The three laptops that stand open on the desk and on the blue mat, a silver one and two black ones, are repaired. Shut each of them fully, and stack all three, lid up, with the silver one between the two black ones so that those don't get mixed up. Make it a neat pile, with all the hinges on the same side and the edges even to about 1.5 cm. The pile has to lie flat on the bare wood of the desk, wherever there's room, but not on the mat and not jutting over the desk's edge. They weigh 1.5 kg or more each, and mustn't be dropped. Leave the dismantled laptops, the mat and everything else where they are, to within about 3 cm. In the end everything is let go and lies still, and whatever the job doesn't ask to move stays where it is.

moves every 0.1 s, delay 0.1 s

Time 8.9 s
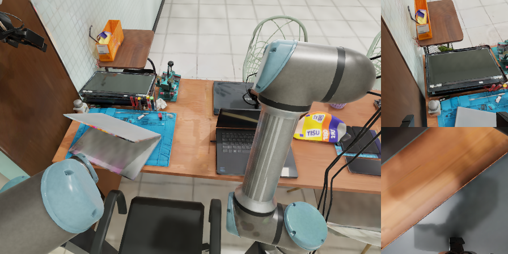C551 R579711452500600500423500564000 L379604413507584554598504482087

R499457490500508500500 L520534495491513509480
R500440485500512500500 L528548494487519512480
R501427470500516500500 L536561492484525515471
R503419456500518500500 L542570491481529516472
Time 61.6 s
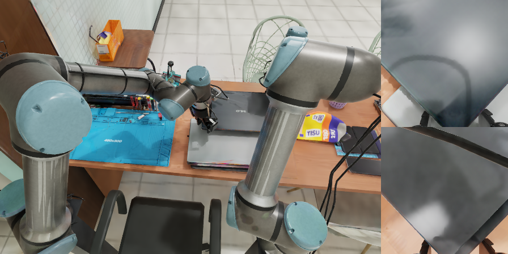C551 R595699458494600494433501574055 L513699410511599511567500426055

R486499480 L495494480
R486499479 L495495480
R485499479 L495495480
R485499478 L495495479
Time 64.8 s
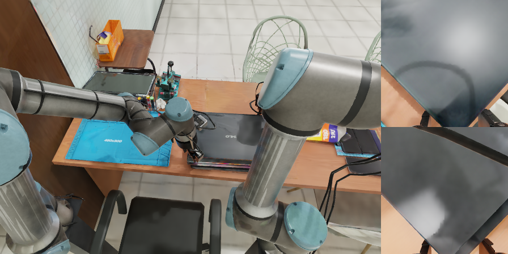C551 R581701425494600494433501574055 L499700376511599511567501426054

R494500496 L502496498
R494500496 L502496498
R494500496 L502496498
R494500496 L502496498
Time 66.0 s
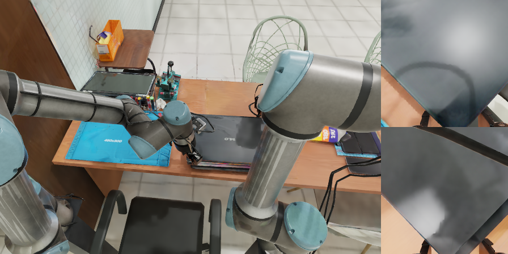C551 R580702423494600494433501574055 L498701374511599511567501426054

R495500499 L504495501
R495499500 L504495502
R496499500 L504495502
R496499500 L504495502
R496500500 L504495502
R496500500 L504495502
R496500500 L504495502
R496500500 L504495502
R495500500 L504495502
R496500500500499500490 L504496502
R496501500 L504497502
R496502500 L504498501
R496503500 L505499501
R496503500 L505500501
R496504500 L505501501
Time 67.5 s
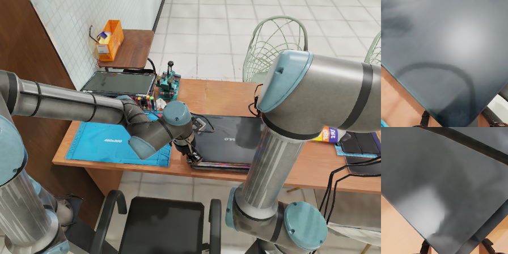C551 R580702423495600494433501574055 L498701373511599511567501426054

R496504500 L505501501
R496504500 L505501501
R496504500 L504501501501499498490
R496504500 L504501502
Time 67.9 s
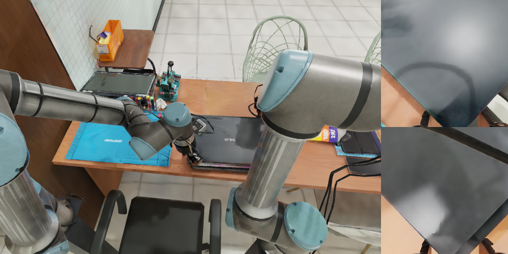C551 R580702423495600494433501574055 L498702373511599511567501426054

R497504500 L504500502
R497503500 L504499502
R496503499 L504498502
R496502499 L504497502
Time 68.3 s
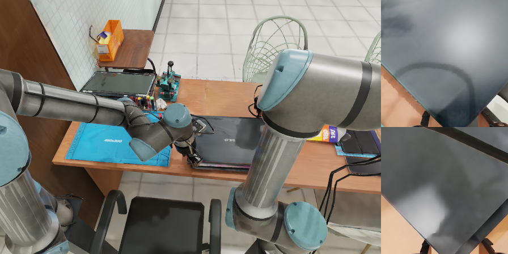C551 R580703423495600494433501574055 L499703373511599511568500427054

R496502499 L504497501
R496501499 L504497502
R496501499 L504497502
R496501499 L504497502
R496501499 L504497502
R496501499 L504496502
R496501499 L504496502
R496501499 L504496502
R496501499 L504496502
R496502499 L504497502
R496502499 L503497502
R496503499 L503498502
R496504499 L503498502
R497504499 L503499501
R497504499 L503499502
R497504499 L503499502
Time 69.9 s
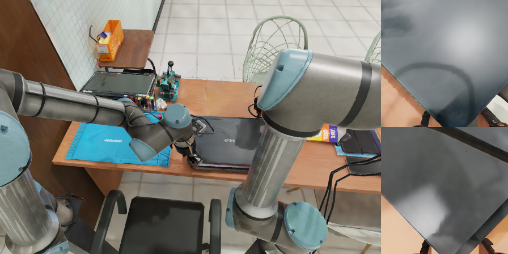C551 R580704423495600494433501574055 L499703373512599511568500427054

R497503500 L503499502
R497503500 L503499502
R496503500 L503499502
R496503499 L503500502
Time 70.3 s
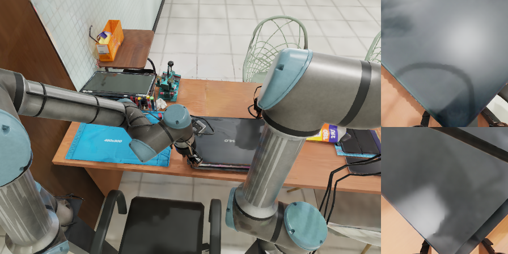C551 R580704423495600494433501574054 L499704373512599511568500427053

R496503499 L503500502
R496504499 L503500502
R496504499 L503500502
R496504499 L503499502
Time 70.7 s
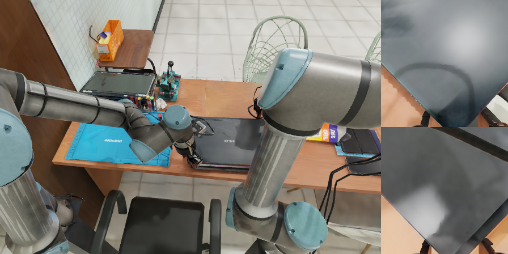C551 R580705423495600494433501574054 L499705373512599511568500427053

R496504499 L503499502
R496504499 L503499502
R500500500500500500490 L500500500500500500490
hold
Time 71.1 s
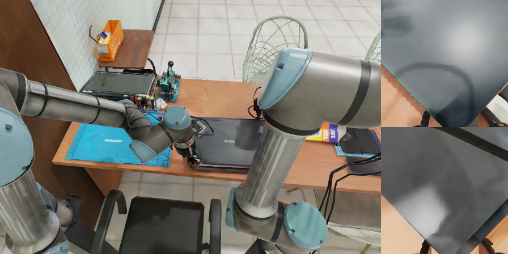C551 R580706423495600494433501574054 L499705373512599511568500427053

R501500500 L499500499
R502500501 L498500499
R502500502 L498499499
R502500502 L497498498
R502500503500500500484 L497498498
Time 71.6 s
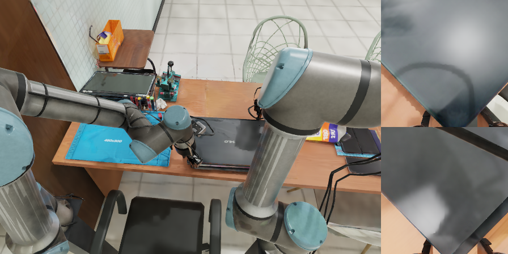C551 R580706423496600494433501574051 L498705373511599511568500427052

R503500503500500500485 L497498498500500500485
R502500502500500500487 L498498498500500500486
R501500501500500501489 L497497497500500500488
R501500501500500501491 L497497497500500500490
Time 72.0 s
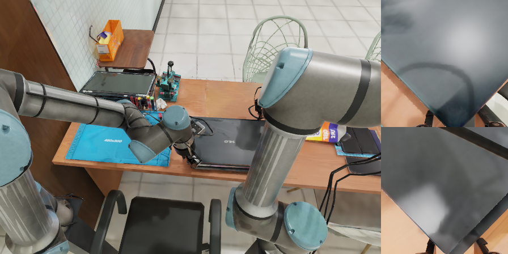C551 R581705424496600495433501574044 L498705372511599511568500427046

R502500502500500501492 L497497497500500500491
R501501502500500500494 L498497498501500499493
R500501501500500500495 L499497499501500499495
R500501501 L500497500
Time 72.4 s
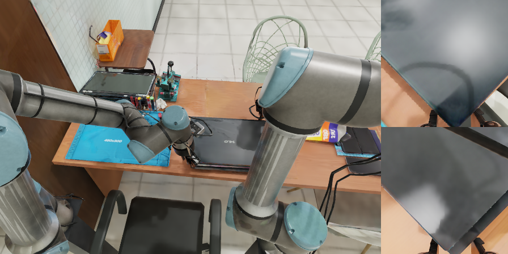C551 R582705424496600495433501574038 L497704372511599511568500427038

L501498500
L501498500
L501498500
L501498500
R499501500499500501540 L501498500500500500540
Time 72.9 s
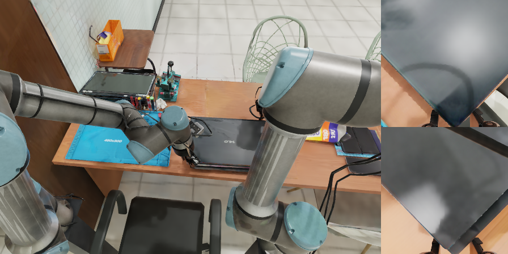C551 R582705424496600495433501574036 L497704372511599511568500427037

R499501500499500501540 L501498500500500500540
R499501500499500501540 L501498500500500500540
R499500500499500501540 L501498500500500500540
R500499502500500500537 L500499500500500500537
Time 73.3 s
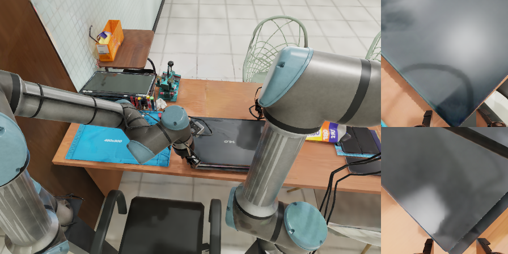C551 R581706424495600494433501574057 L497704372511599511568500427058

R500499502500500500523 L500499500501500499523
R500500501500500500511 L500499500501501499511
R500500501500500500511 L500499500501501499510
hold
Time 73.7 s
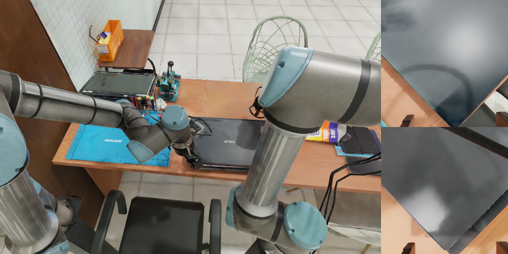C551 R581706424495600494433501574086 L497704372512599511568500427087

hold
hold
hold
hold
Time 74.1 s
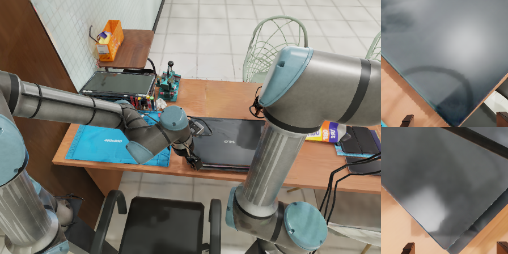C551 R581706424495600494433501574087 L497704372512599512568500426088

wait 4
R500490500 L500490500
R500480500 L500480500
R500463498 L499463500499499501500
R500449498 L498450499
R500438489501500499500 L490439495498499502500
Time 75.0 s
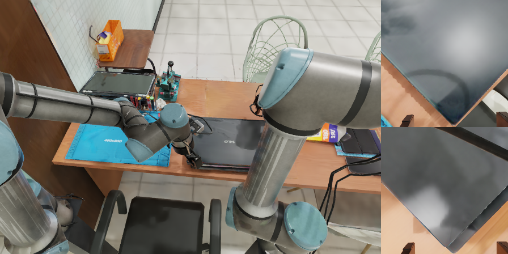C551 R581702424495600494433501574087 L497700372512599511568500427088

R499431480502500498500 L481433492496500504500
R499432471503500497500 L473433488495500505500
R499435466503500497500 L467435486494500506500
R500445467503500497500 L469445487494500506500
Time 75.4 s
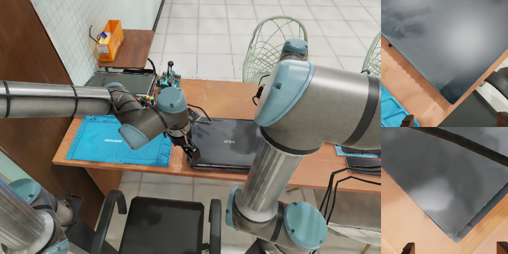C551 R581686420496600495433501574087 L493685370509599508568500427088

R499456470502500498500 L472455488495500505500
R500470478 L481469492497500503500
R500481486 L488481495
R501490492 L493489497
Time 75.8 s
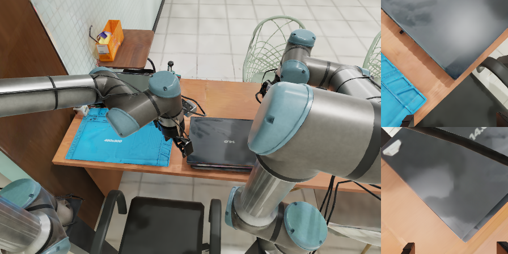C551 R581675413498600497433501574087 L487673367504600504568500427088

R501495496 L497494499
R501498498 L499497500
R501499499
hold
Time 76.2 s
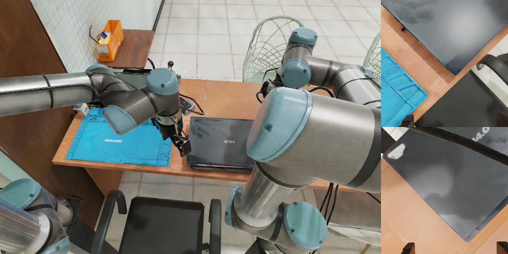C551 R581673412498600497433501574087 L485672366504600504568500427088

hold
hold
hold
hold
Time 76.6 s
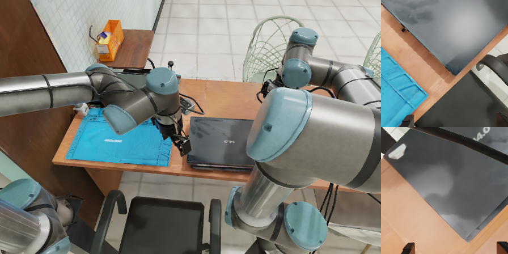C551 R581673412498600497433501574087 L485671367504600504568500427088

hold
hold
hold
hold
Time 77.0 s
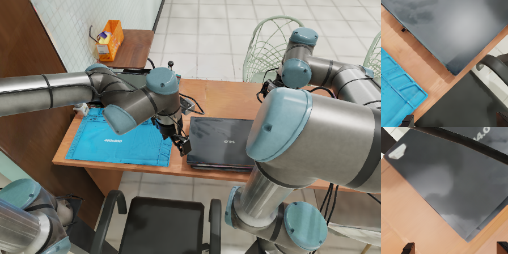C551 R581673412498600497433501574087 L485671367504600504568500427088

hold
hold
hold
hold
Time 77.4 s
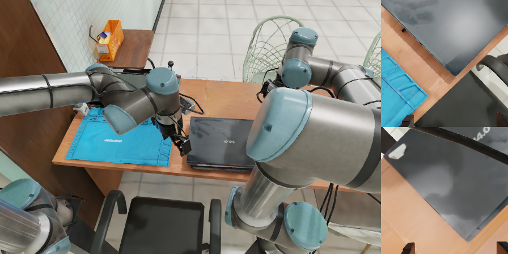C551 R581673412498600497433501574087 L485671367504600504568500427088

done
